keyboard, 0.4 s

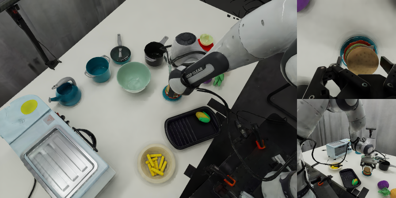R 125 849 486, 0 100 0, -34 0 -94, 88. Camera 890, 0 89 45, 100 0 0

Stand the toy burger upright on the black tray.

> r1 s1 x45
